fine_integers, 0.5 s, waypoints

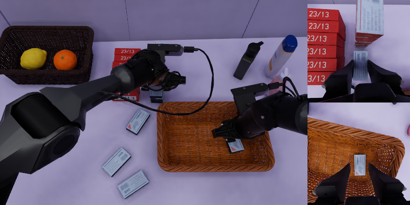R 275 -243 57, 19 4 -98, 21 -98 0, 50. L 436 -31 46, 36 -2 -93, -4 -100 1, 35. Camera 32 -19 685, 47 -1 -88, -1 -100 0
27540,-24307,5654,-30909,-3282,-3064,5004,43552,-3142,4616,30755,-528,5795,3503

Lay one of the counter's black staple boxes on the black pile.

26891,-24574,5160,-31011,-3389,-2741,4990,43551,-3509,4461,30727,-635,5843,3310
